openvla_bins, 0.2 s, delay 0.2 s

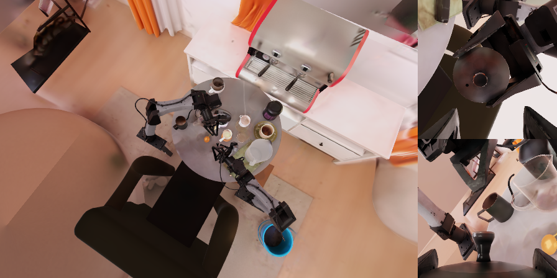R 52 49 1068, -62 -69 37, 63 -16 76, 74. L 31 -32 1043, 36 91 21, 35 8 -93, 50. Camera 1263, 0 -25 -97

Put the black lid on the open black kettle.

128 128 128 128 128 128 181 133 141 132 128 130 132 129
